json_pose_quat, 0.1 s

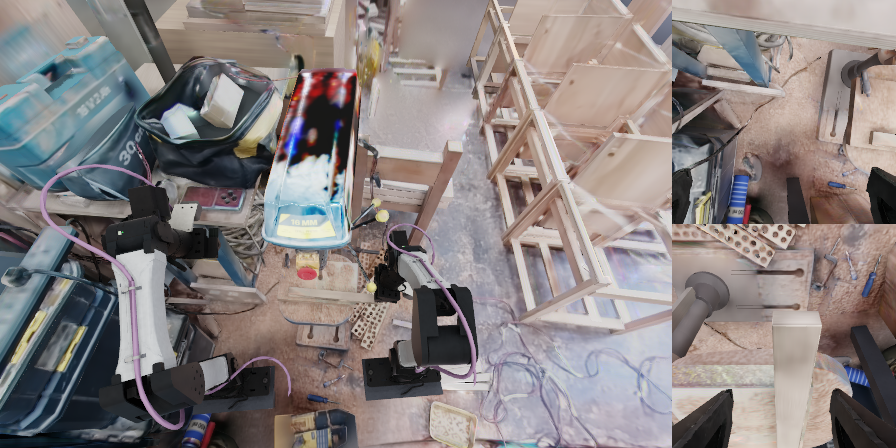R 221 -192 517, 3 26 -96, -99 15 1, 51. L 277 270 763, 44 -1 -90, -2 -100 0, 90. Camera -108 -44 1403, 55 -3 -83, -7 -100 0
{"right": {"position": [0.221, -0.192, 0.517], "rotation": [0.099, -0.647, 0.751, 0.089], "gripper": 0.051}, "left": {"position": [0.277, 0.270, 0.763], "rotation": [0.004, 0.974, -0.011, 0.228], "gripper": 0.090}}

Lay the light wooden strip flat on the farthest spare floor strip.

{"right": {"position": [0.216, -0.190, 0.517], "rotation": [0.095, -0.645, 0.752, 0.099]}}
